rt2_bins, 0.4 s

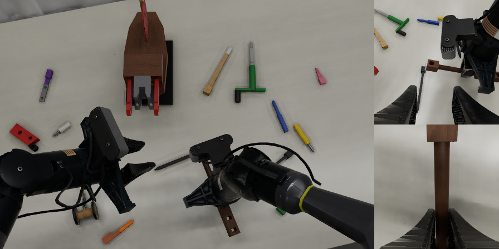R 217 -63 70, 6 14 -99, 25 -96 -12, 12. L 264 69 231, 21 -72 -66, -94 -32 5, 34. Camera 76 18 904, 33 -4 -94, -13 -99 0

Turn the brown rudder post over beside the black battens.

0 163 133 188 189 89 100 255 165 92 174 78 179 182 170
